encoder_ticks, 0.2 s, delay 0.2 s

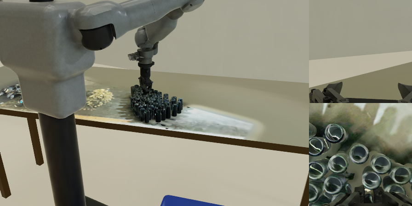R joints 47 56 -103 102 15 -7 -57, 431 -136 11, 0 0 -100, 61 79 0, 12. L joints 100 -57 -74 -134 -42 34 20, 413 345 227, 93 -23 -27, -25 -97 -1, 89. Camera -691 -798 569, 80 44 -40, 48 -88 0
2579,2682,875,3205,2216,1965,1401,12,3184,1400,1210,526,1574,2432,2280,89

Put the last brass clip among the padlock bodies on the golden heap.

2634,2665,891,3227,2241,1973,1355,0,3184,1400,1210,526,1574,2432,2280,89
